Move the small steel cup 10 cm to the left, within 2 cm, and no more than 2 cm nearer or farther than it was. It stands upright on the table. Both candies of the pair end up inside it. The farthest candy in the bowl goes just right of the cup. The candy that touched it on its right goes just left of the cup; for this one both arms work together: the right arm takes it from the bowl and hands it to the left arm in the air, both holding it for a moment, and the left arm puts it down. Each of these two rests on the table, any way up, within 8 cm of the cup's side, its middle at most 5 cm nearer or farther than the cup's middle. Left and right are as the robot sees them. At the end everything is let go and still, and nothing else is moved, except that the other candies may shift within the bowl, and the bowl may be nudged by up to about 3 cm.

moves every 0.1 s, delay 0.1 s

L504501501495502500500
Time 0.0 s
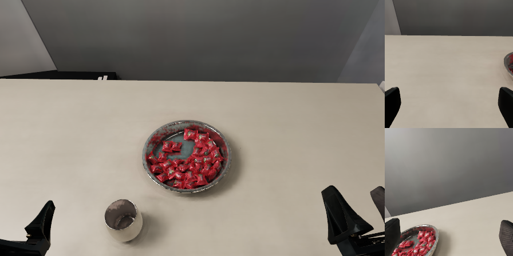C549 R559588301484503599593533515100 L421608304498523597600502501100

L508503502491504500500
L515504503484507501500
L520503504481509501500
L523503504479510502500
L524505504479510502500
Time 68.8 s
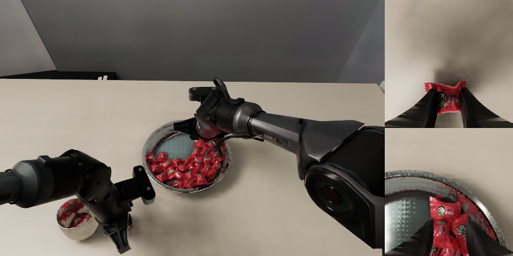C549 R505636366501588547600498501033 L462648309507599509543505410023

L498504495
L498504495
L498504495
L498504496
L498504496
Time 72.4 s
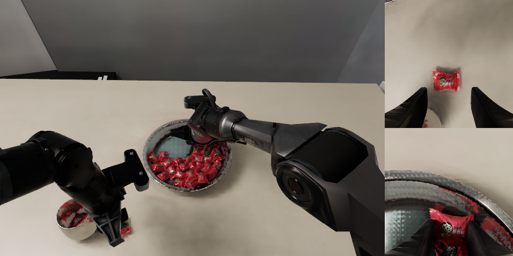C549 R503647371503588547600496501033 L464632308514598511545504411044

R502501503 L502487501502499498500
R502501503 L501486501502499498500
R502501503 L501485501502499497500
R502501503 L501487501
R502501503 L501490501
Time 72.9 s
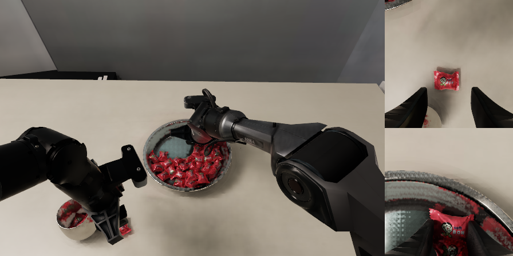C549 R502647372503588547600496501033 L464629308516598513546504411044

R502501502 L501493501
R502501501 L501493501
R502502500 L501494501
R502502500 L501495500
R501501500 L500496500
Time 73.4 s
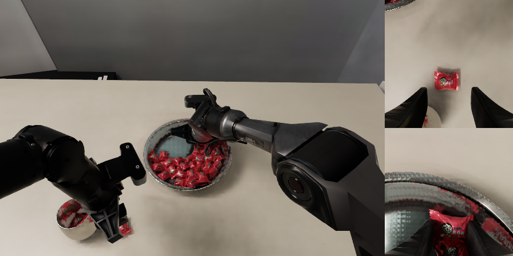C549 R502647372502588548600497501033 L464628309517598513547504412044

R501502500 L500496500
R502502500 L500496500
R501502500 L500496500
R501502500 L500496500
R502502500 L501497500
R502501500 L501497501
R501502500 L501497501
R501502500 L501497501
R502502500 L500498500
R502501500 L500498500
R501501500
R501502500
R502502500
R502502500
R501502500
R501501500
R502501500
R502502500
R502502500500500499468
R501502500500500499468
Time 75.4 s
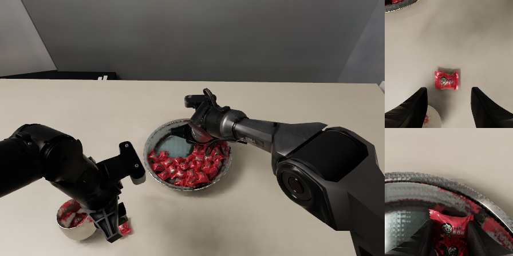C549 R503647372503588548600497501028 L464627309517598513547504412044

R501501499500500500478
R500501499499500500478
R500501498499500500478
R500501498
R500501498
R500501498
R500501498
R500501498
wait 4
R500487494499501502490 L502497503499499498500
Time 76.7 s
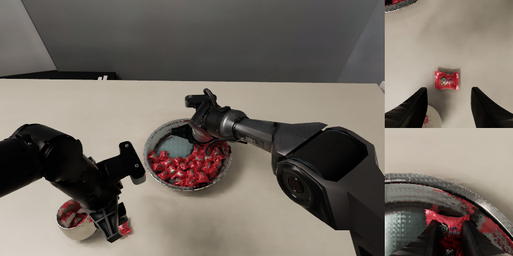C549 R503647373503588548600496501023 L464627309517598513547504412044

R500473489497502504490 L504495506499498495500
R500460484495503509490 L506491510499497492500
R500452483493504512490 L508490512498496489500
R500461487494504511490 L507492510498497491500
R499469487492505513490 L508492511497496489500
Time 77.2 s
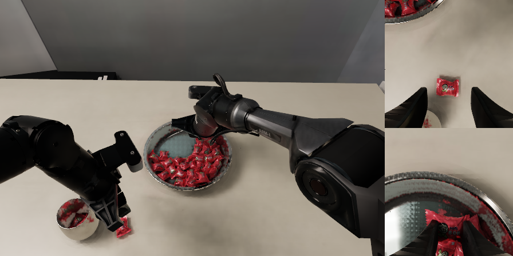C549 R503635367495591541600507496023 L466623312528595514551498414044

R497472488491506516490 L510491513496496487500
R496472488490507520490 L511488516496495485500
R495471489490507521490 L512487517496495484500
R494473489490507521490 L512487517496494483500
R494476489490507521490 L512487517496494483500
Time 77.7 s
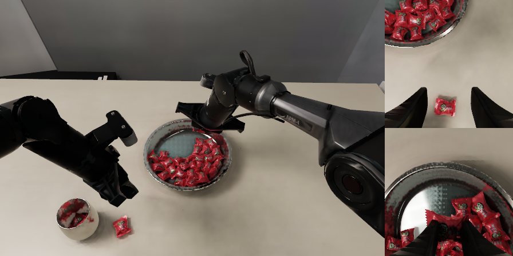C549 R502627364478593530595527485023 L470618318543589514556485418044

R495479488489507521490 L512487517496494483500
R495480488489507521490 L512486517496494483500
R496481488489506521490 L512486516496494483500
R495481488489506521490 L512486516496494483500
R495480488489506521490 L512486517496495483500
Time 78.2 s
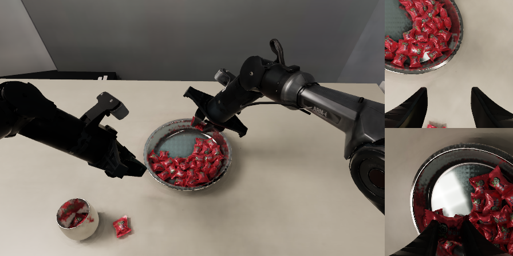C549 R500620360455587519581549468023 L475611326562577516558469425044

R495480488489507521490 L512486517496495483500
R495480488489507521490 L512486518496494482500
R495479488489507521490 L512486518497494482500
R495479488489506521490 L512486518497494482500
R495478487489506521490 L511485518497494483500
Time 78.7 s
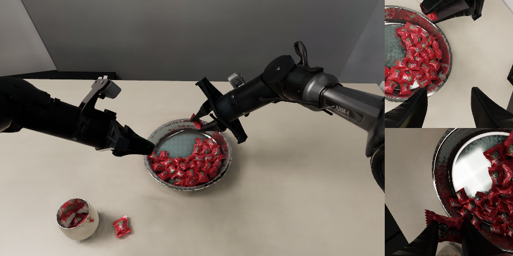C549 R499614357434574513560563451023 L479605333577561520556452432044

R495478487489506521490 L512484518496494483500
R495478488489507521490 L512484518496494482500
R494478488489507521490 L513486518496495483500
R494477488489506522490 L514488518497495484500
R494476487489506522490 L516493515497496487500
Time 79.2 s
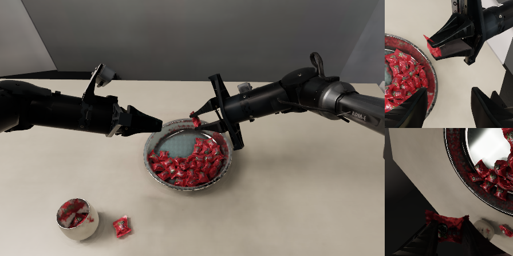C549 R498607353416553510533566432023 L484597342587541527548436440044

R494477487490506521490 L516497512498497490500
R495481490493504515490 L513500507499498493500
R494484492495503512490 L513503505499499496500
R494486493496502509490 L512506504
R494486493497502509490 L512509504499499499500
